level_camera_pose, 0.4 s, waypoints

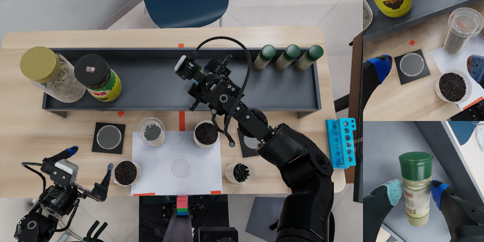R 51 661 267, -17 80 57, 57 -39 72, 36. L -231 644 41, 37 50 79, 90 1 -43, 94. Camera 848, -1 98 20, 100 1 0
R513665317483580557557461572036 L442661260537550579590501457094

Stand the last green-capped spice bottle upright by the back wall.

R519655318482553583579458544020 L442661260537550579590500457095
